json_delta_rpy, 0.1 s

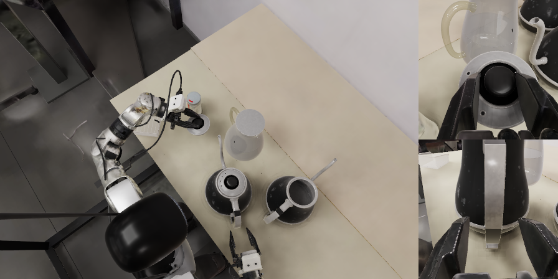R 197 -110 105, 38 90 -21, 92 -39 -1, 45. L 291 244 152, 63 -64 -43, -69 -72 6, 29. Camera 102 -88 996, 21 29 -94, 81 -59 0

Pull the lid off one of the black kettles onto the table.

{"right": {"position": {"x": -0.3, "y": 0.5, "z": -0.1}, "grip": 0.56}, "left": {"position": {"x": -1.4, "y": 1.6, "z": -7.4}, "rotation": {"roll": 0.4, "pitch": 0.4, "yaw": 0.2}, "grip": 0.00}}
